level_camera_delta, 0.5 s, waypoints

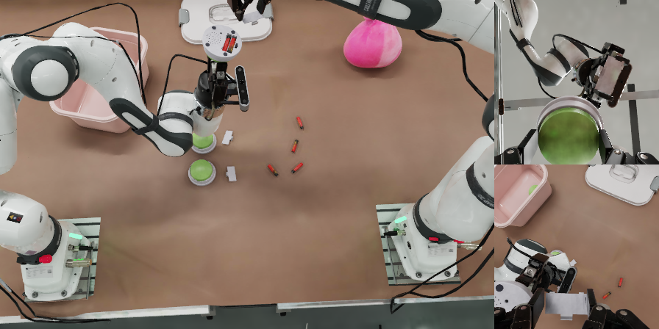R 2 689 650, -22 97 7, 85 15 50, 48. L -67 734 582, 21 -98 1, -14 -2 99, 66. Camera 1195, -1 92 39, 100 1 0

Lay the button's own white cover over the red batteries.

R487481457515454494460 L530517534495545480461
